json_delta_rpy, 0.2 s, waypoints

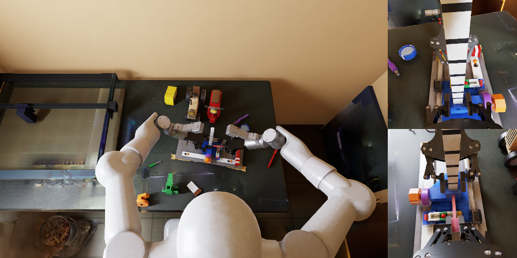R 467 -84 60, 12 74 -66, 98 -17 -1, 11. L 479 -17 66, -15 -85 -50, -98 17 0, 26. Camera 36 52 1191, 42 0 -91, 0 -100 0

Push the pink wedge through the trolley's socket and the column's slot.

{"right": {"position": {"x": 1.0, "y": 6.2, "z": 1.0}, "rotation": {"roll": 0.3, "pitch": 0.1, "yaw": 0.0}, "grip": 0.00}, "left": {"position": {"x": 0.5, "y": 1.7, "z": -1.9}, "rotation": {"roll": 0.4, "pitch": 0.5, "yaw": 0.7}, "grip": 0.00}}
